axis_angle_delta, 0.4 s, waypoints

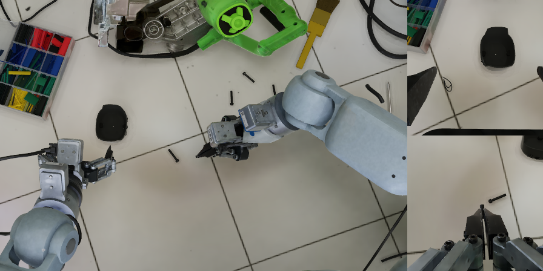R 352 -86 92, 4 67 -75, 100 -7 0, 4. L 441 129 132, 62 -27 -74, -40 -92 0, 101. Camera 119 -9 1330, 21 -7 -97, -33 -94 0

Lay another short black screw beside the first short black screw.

right position: 4.1 -11.8 -3.3; rotation: -0.28 0.14 -0.95 14.2; gripper: 0.0
left position: 0.0 0.0 0.0; rotation: -0.40 -0.88 0.26 0.1; gripper: 10.1
